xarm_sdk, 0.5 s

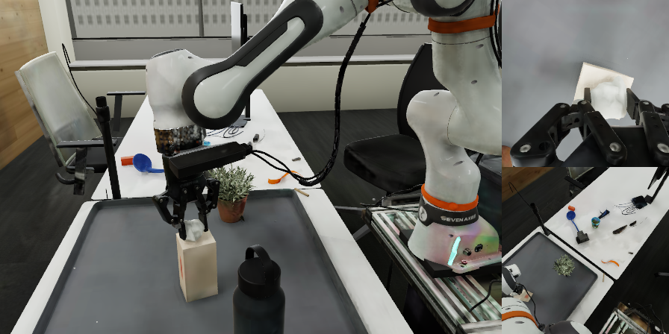R 585 70 157, -9 14 -99, 86 51 0, 45. Camera 550 759 593, -11 -91 -40, -99 12 0
arm.set_servo_cartesian([584.8, 69.6, 156.8, -179.9, -9.6, 120.5])
arm.set_gripper_position(433)

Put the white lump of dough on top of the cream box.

arm.set_servo_cartesian([580.0, 72.1, 157.5, -179.9, -10.0, 120.4])
arm.set_gripper_position(42)
